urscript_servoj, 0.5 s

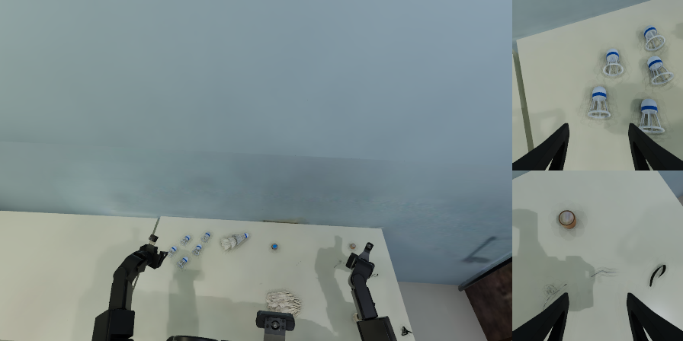R joints -18 33 15 -93 -25 -40 73, 472 -401 76, 49 -25 -84, -46 -89 0, 55. L joints 6 -54 6 73 51 -37 -44, 439 508 102, 67 -24 -70, -34 -94 0, 55. Camera -78 41 1257, 68 5 -73, 8 -100 1
servoj([-0.3180, 0.5673, 0.2535, -1.6243, -0.4420, -0.7062, 1.2745]) # right
rq_move(115) # right
servoj([0.1018, -0.9360, 0.1027, 1.2659, 0.8977, -0.6508, -0.7709]) # left
rq_move(115) # left

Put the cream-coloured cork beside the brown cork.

servoj([0.1532, 0.6406, 0.1327, -2.1034, -0.3544, -0.8901, 1.2969]) # right
rq_move(112) # right
rq_move(113) # left
